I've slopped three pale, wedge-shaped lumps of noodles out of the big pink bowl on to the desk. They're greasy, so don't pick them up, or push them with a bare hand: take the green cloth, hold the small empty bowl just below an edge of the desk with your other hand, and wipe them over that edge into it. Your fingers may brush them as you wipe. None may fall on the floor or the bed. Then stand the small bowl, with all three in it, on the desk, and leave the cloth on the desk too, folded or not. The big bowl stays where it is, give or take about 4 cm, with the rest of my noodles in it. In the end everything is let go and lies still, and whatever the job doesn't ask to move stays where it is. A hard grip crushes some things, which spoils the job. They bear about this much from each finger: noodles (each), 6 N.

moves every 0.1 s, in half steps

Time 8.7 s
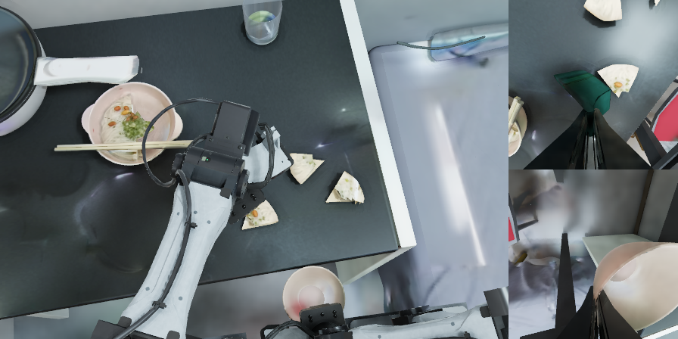C574 R523753253497597523478477595004 L487730304511597521555512417008

R494576508511504503496 L539478532513534504492
R494570508511502503496 L525476526510522502492
R494564508511502503496 L518476524508514500492
R494542511511502503496 L514476520508510500492
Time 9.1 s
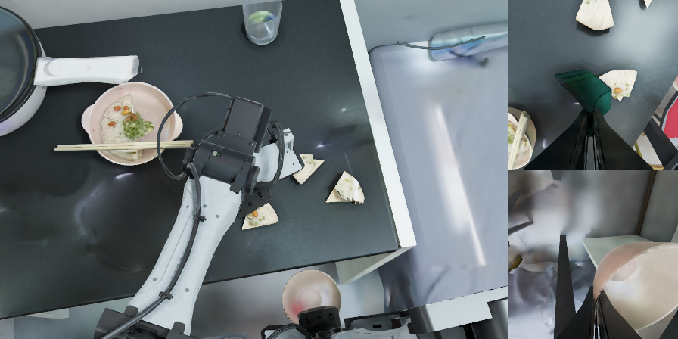C574 R524767254498597524478476595004 L490730305511597521547514413008

R491524517510502504496 L514476517509508497492
R484502527508502506496 L514478517509506497492
R480490537508502506496 L513478516509506497492
R478486544507500504496 L511480514506504497492
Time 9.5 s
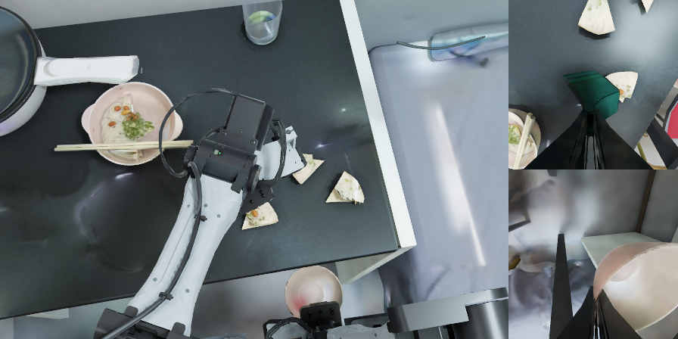C574 R525770257499597525481475595004 L490729307512597523545515412008

R475482544508496506496 L508486509
R473482529507494507496 L504494504
R473484518507492507496
R474486511506494509496
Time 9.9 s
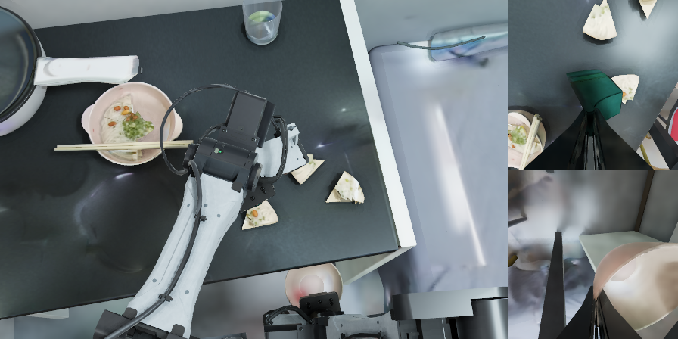C574 R525769260500597525479475595004 L491727308512596525545517412008

R474486511507498510496
R473486510507500510496
R474486508507500510496
R477486508506500509496
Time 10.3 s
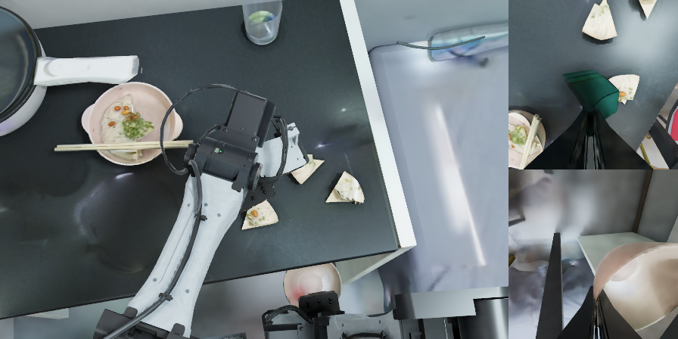C574 R524769260499596527479474594004 L491727308512596524545517412008

R479488507504500507496
R482492504
R484494501
R489496500
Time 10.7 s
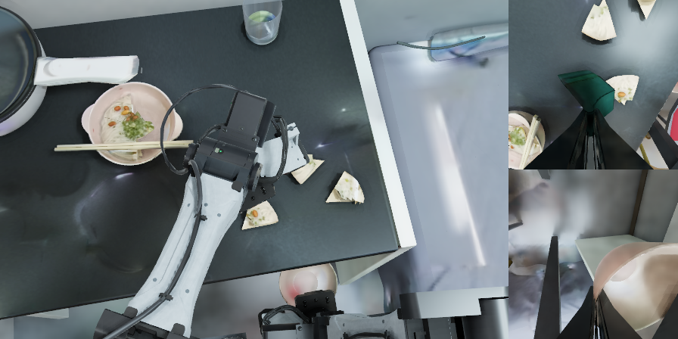C574 R522768261496596528479472594004 L491727308513596524544516412008

R496498499
hold
hold
hold
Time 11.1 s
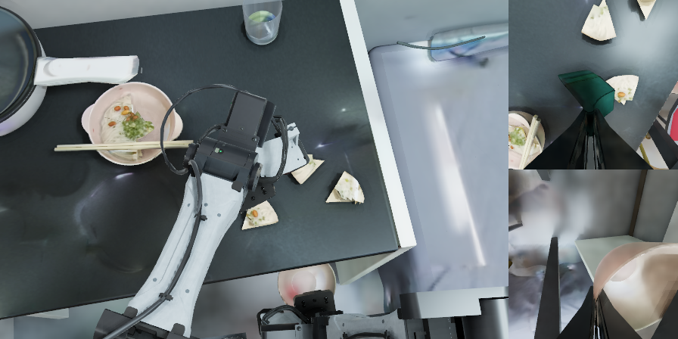C574 R522767261496596528479472594004 L491727308513596524544516412008

hold
hold
hold
hold
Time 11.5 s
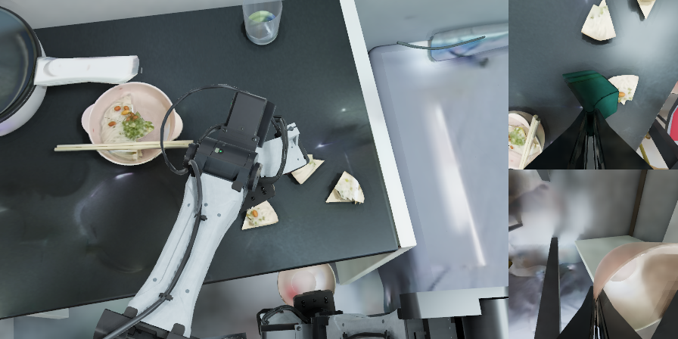C574 R522767261496596528479471594004 L491727308513596524544516412008

hold
hold
hold
hold
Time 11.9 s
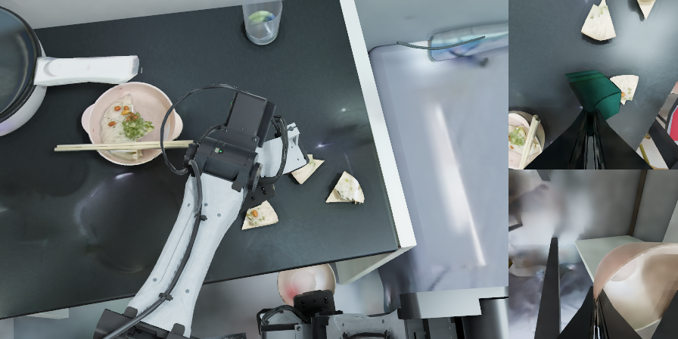C574 R522767261496596528479471594004 L491727308513596524544516412008

hold
hold
hold
hold
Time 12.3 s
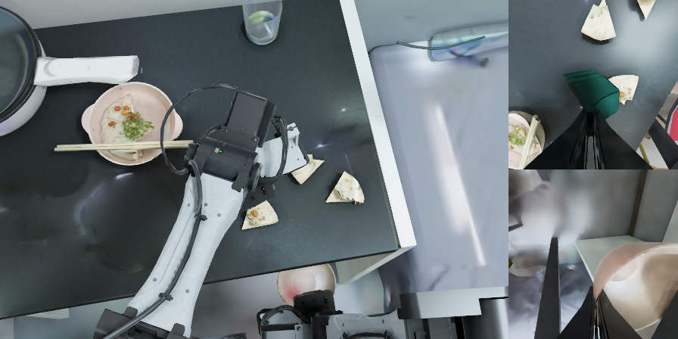C574 R522767261496596528479471594004 L491727308513596524544516412008

hold
hold
hold
hold
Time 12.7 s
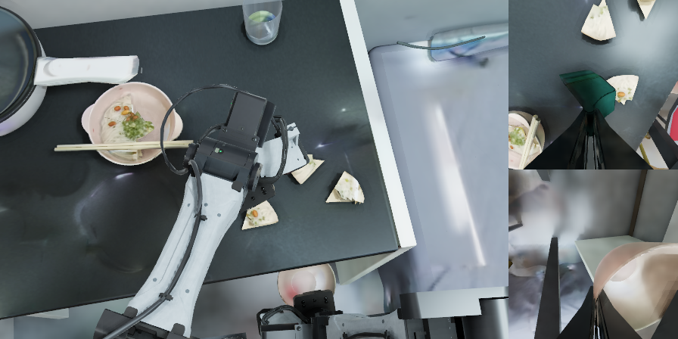C574 R522767261496596528479471594004 L491727308513596524544516412008

hold
hold
hold
hold
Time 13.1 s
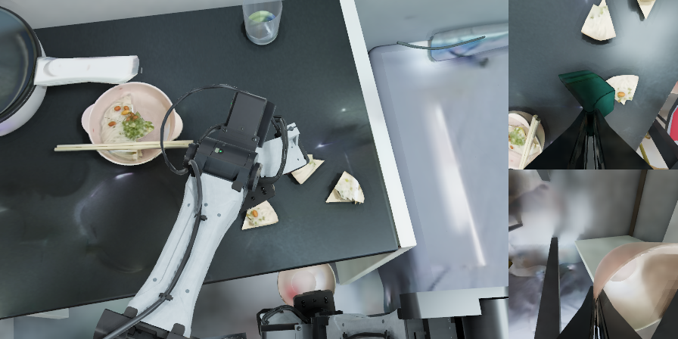C574 R522767261496596528479471594004 L491727308513596524544516412008

hold
hold
hold
hold
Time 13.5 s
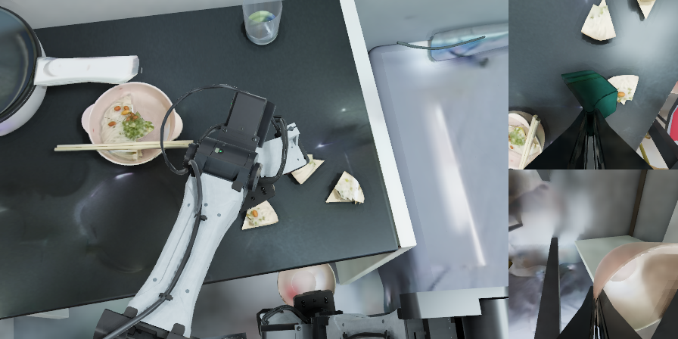C574 R522767261496596528479471594004 L491727308513596524544516412008

hold
hold
hold
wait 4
R500500494 L499522504
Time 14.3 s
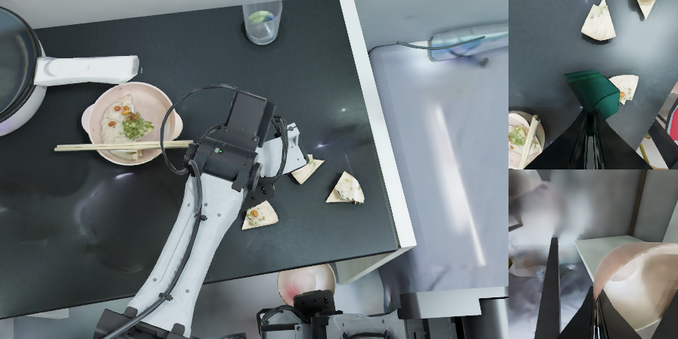C574 R522767261496596528480471594004 L491727308513596524544516412008

R503500489 L497546508
R502500490 L488576520
R501502493 L477598522494502503492
R501502496 L464598538494502503492
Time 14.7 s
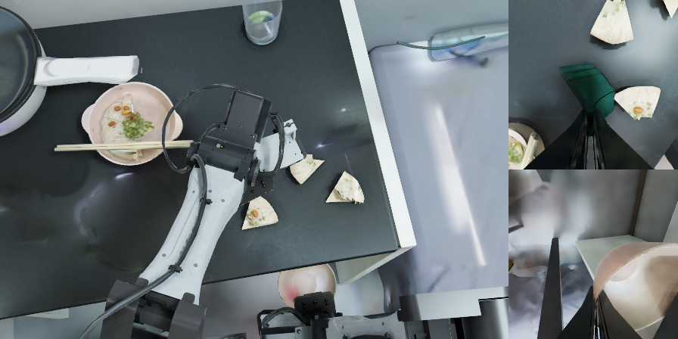C574 R522767260496596528481471594004 L491737314513595527545518413008

R501502496 L460588548494502503492
R501502496 L463580542494502500492
R501502496 L470574538494504500492
L483556528
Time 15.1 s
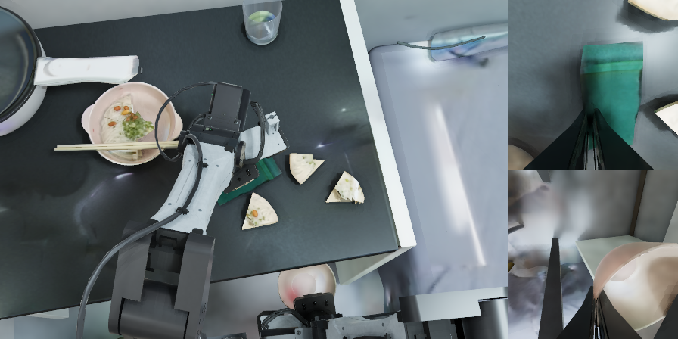C574 R522767260495596528480471594004 L485751321512597523545515412008

L490540521
L501518501
L510506482
L508506456500488497492
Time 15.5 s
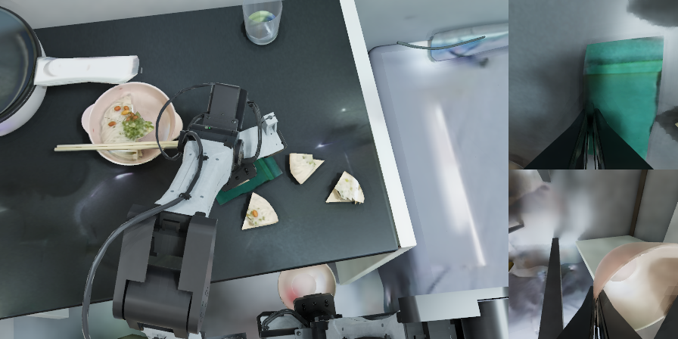C574 R522767260496596528480471594004 L485755322512596523544516412008

L502502436497474497492
L505498422494460494492
L507498418492450494492
L514498434492464494492
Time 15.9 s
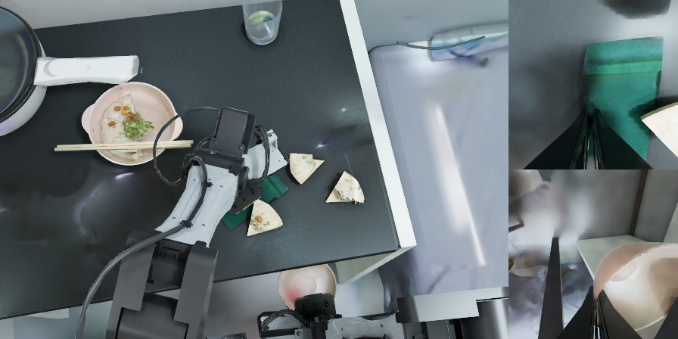C574 R522768260496596528480472594004 L487755311512597521557511419008

L520498449493482496492
L512498472497492497492
L503498480
L499498484
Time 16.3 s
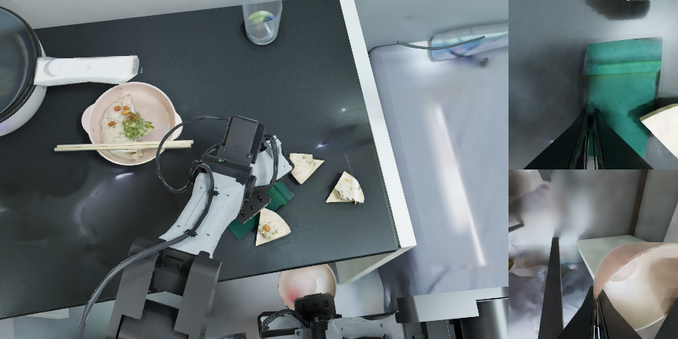C574 R522768260496596528480472594004 L489755308512597520561508421008

L499498484
L499498484
L499498490
L499498496
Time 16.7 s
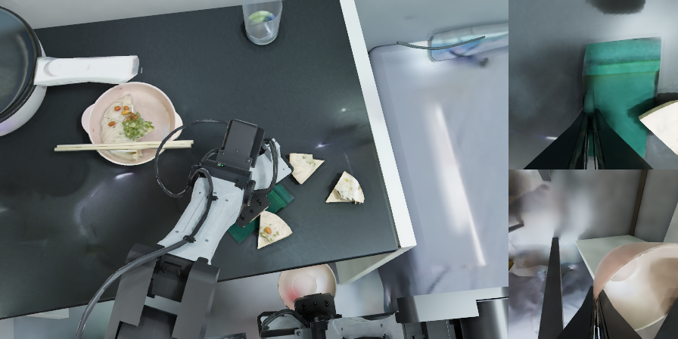C574 R522768260496596528480472594004 L489755306512597520562508422008

hold
hold
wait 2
L513500485
L526500469
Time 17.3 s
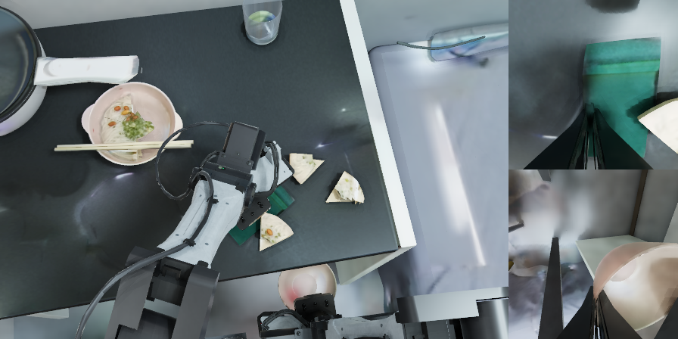C574 R522768260496596528480472594004 L490755304513597519561507422008

L537500458
L539498457501500501492
L540500458501504501492
L541500462503510503492
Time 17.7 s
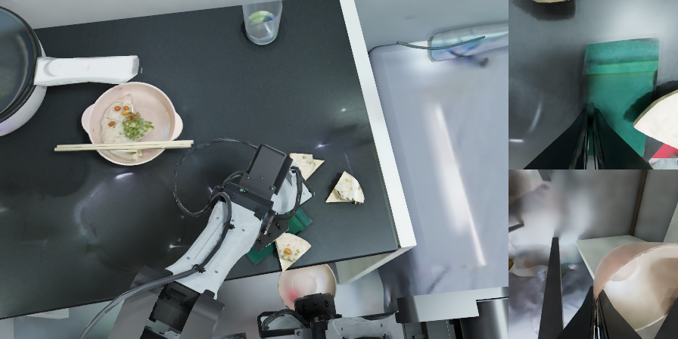C574 R522768260496596528480472594004 L498755296514597518557507418008

L543500464503516503492
L543500464503520503492
L534500469503520503492
L529502475503518503492
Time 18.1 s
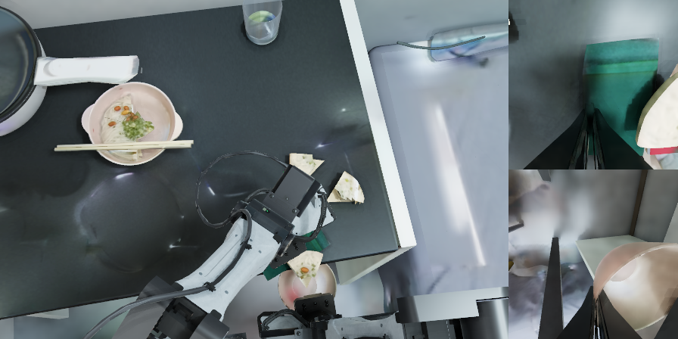C574 R522768260496596528480472594004 L506755289517597516547507412008

L523478495503520503492
L522454512506524503492
L538408539510538499492
L563370562517552495492
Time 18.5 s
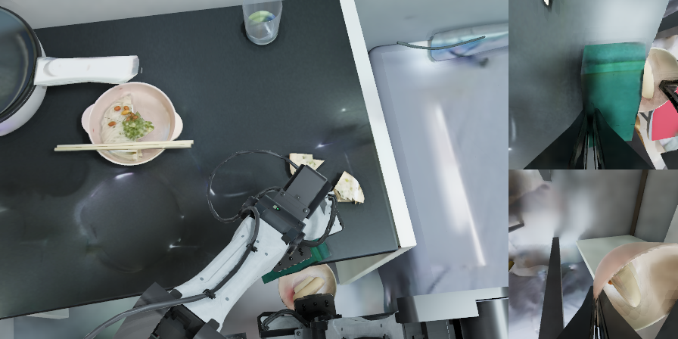C574 R522768260496596528480472594004 L508748288515598511535505407008

L585360576517566492492
L598366580517576492492
L615410589514582495492
L625452593510584499492
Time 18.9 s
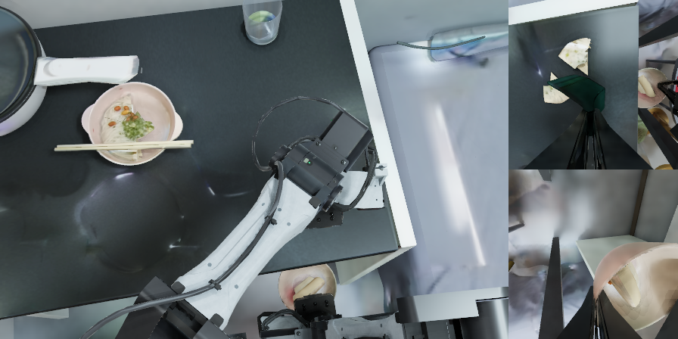C574 R522768260496596528480472594004 L524726301523597512502512401008

L623492589508580500492
L618512586507572499492
L591514565504556499492
L570514549504544499492
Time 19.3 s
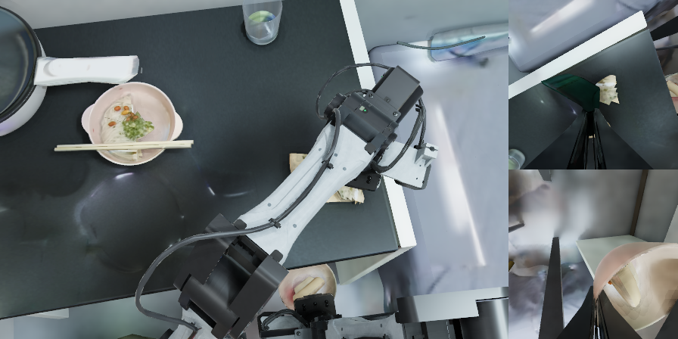C574 R522768260496596528480472594004 L540727314525597507471514405008

L542508526503530497492
L527506516503518497492
L515508510501510499492
L514508509500508500492
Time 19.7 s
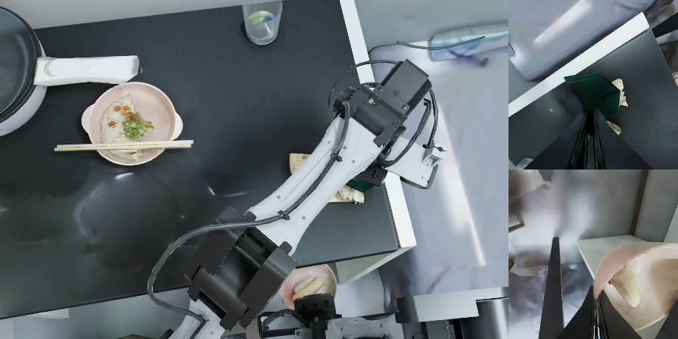C574 R522768260496596528480472594004 L543727316526596506463516408008

L513508510499506499492
L514508511
L510510507
L504508504
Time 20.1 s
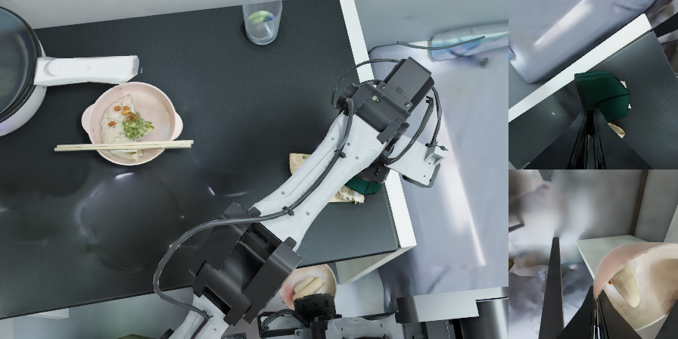C574 R522768260496596528480472594004 L544728317527596505461515409008

L503502503
hold
hold
hold
